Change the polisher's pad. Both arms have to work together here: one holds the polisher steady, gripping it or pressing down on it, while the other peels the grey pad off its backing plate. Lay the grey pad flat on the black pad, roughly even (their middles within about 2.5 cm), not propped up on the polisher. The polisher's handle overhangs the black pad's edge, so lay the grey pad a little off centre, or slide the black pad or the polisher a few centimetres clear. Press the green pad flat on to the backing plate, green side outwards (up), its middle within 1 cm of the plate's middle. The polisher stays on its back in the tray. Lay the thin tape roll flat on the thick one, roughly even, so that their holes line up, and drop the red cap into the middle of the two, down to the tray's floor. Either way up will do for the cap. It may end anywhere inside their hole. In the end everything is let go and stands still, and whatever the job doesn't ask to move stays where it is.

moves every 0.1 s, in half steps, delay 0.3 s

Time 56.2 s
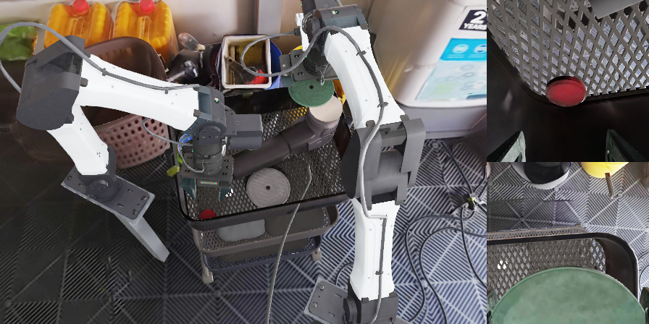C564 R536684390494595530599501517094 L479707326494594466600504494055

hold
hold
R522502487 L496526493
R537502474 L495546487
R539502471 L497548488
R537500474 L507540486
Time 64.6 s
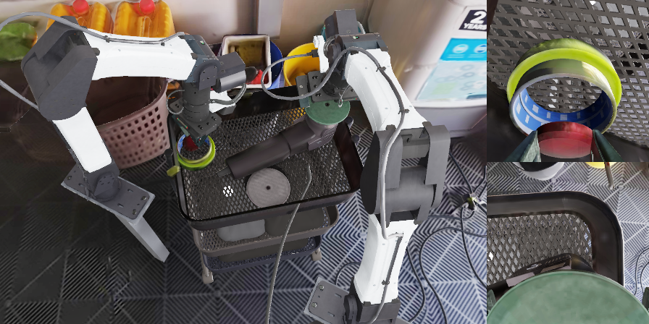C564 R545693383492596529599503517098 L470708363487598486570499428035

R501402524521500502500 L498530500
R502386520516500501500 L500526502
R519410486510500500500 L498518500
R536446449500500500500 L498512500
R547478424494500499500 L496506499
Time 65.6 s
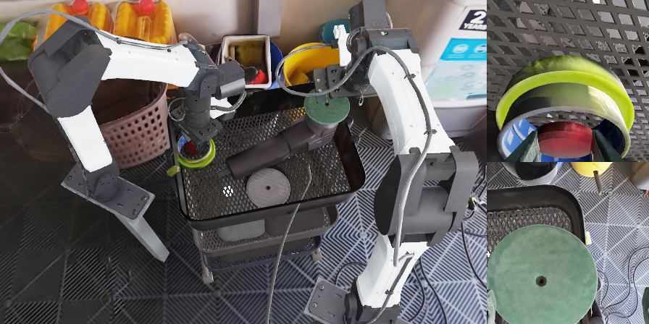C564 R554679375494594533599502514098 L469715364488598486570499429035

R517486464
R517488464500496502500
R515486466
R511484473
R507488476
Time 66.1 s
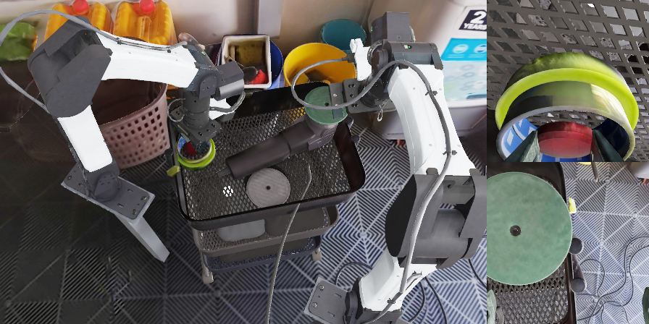C564 R560678366494595531599502515098 L469715363487598486570499429035

R506486480502496502500
R506486482
R506488480
R506486482
R503486485505496503500
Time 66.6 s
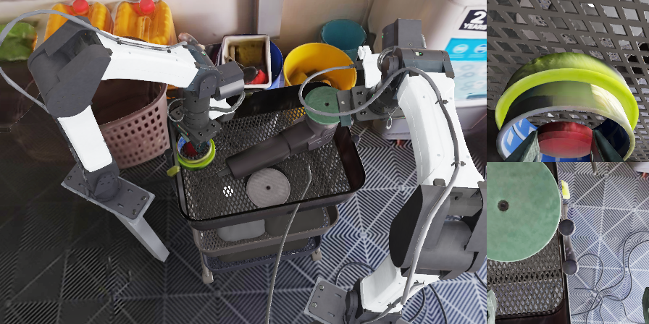C564 R562678362494595530599502515098 L469715363487598486570499429035

R500486492505496503500
R497490495505496503500
R495490495504498501500
R495490497
R497488497504498501500
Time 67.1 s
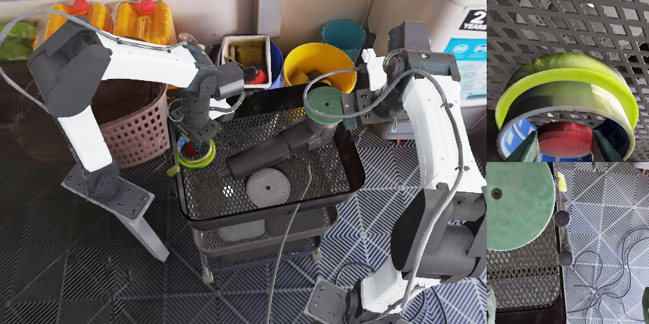C564 R564677360493596529599502516098 L469715363487598486570499428035

R497490497
R498492498
hold
hold
hold
hold
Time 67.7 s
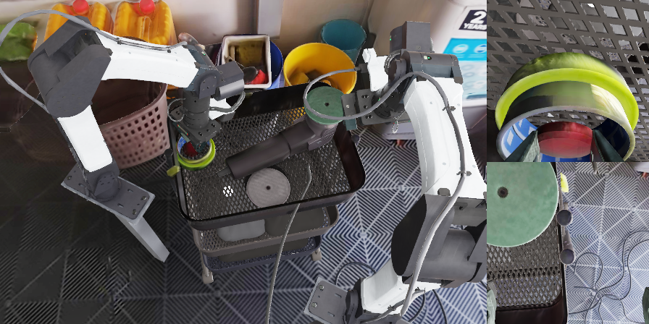C564 R563676360493595530599502516098 L469715363487598486570499428035

L500498500500500500514
L500500500500500500513
L500500500500500500508
hold
hold
hold
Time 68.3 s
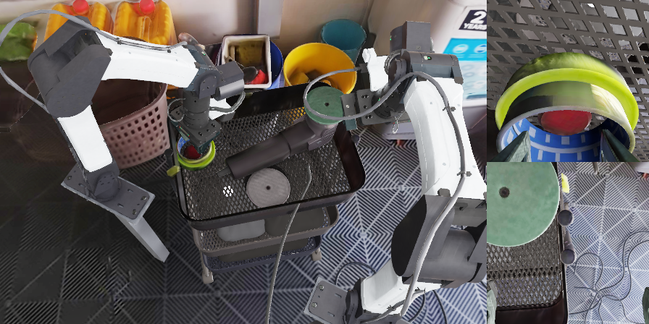C564 R563676360492595530599502517098 L469715363487598486570499428048

L500486500
L500474500
L500442500
L502412502
L498384498
L487372495
L452390484
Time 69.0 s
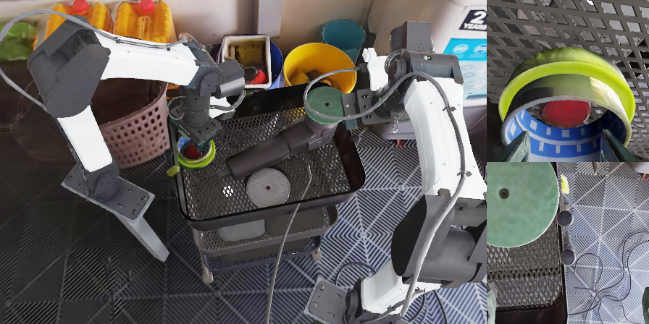C564 R563676360493595531599502517098 L469712364487598486570499429048

L424408477495500507500
L400440472496500509500
L405458475495500507500
L415478477497502507500
L428488481495502507500
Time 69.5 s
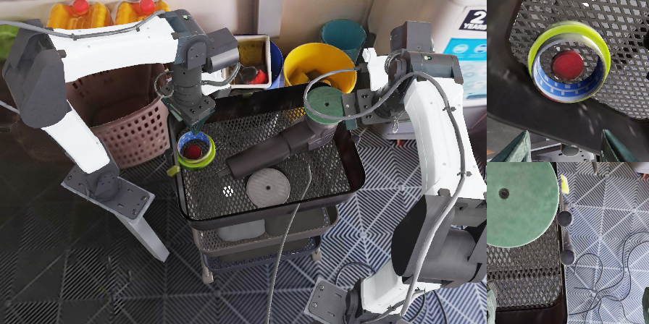C564 R563676360493595531599502517098 L465690364491599488571498429048

L452492488497504507500
L463500489499504506500
L467508491
L467512491
L472510496
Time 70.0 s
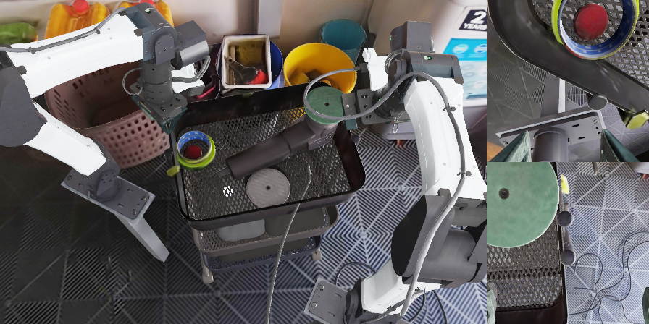C564 R563676360493595531599502517098 L454688361490599486571498430048

L477508499
L480508500
L482508500
L484508501
L490504502
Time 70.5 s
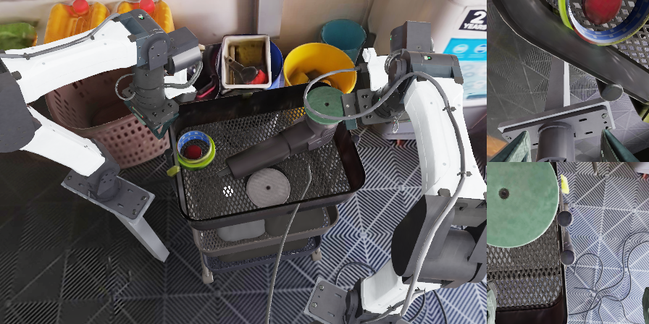C564 R563676360493595531599502517098 L449690359487598485570499429048

L495502503
L497500505
L497500503
L497500503
L497500503
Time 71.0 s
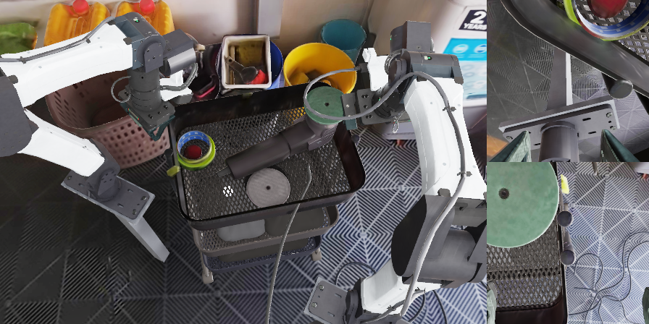C564 R563676360493595531599502517098 L447691359487598485570499429048

L497500503
hold
hold
hold
hold
hold
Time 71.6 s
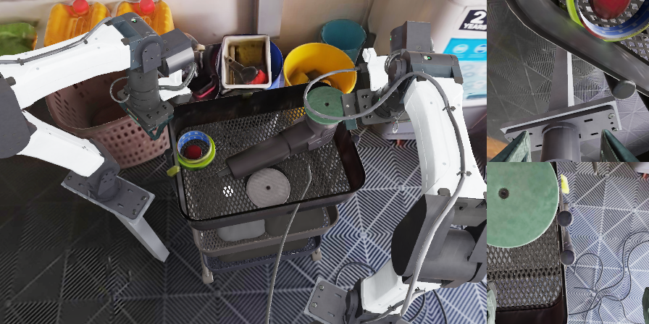C564 R563676360493595531599502517098 L447691359487598487570499429048

hold
hold
hold
hold
hold
